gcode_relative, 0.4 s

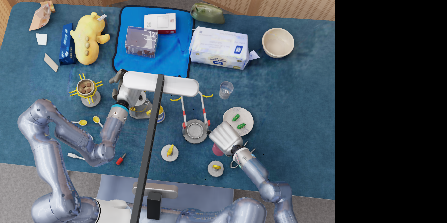R 301 -194 85, -12 12 -99, 70 71 0, 66, tips -20 86 131, -30 145 139, -27 82 75, -44 82 67, -61 88 57. L 444 174 180, 20 28 -94, 83 -56 1, 29, tips 32 93 114, 58 124 134, 54 83 87, 90 89 99, 80 91 59. Camera -82 -48 1505, 32 3 -95, 11 -99 0

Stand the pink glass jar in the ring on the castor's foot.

T1 G91 G1 X0.3 Y-0.2 Z-4.1 A-0.1 B-0.1 C0.1 S72.3
T2 G91 G1 X0.0 Y0.0 Z0.0 A0.0 B0.0 C0.0 S33.7
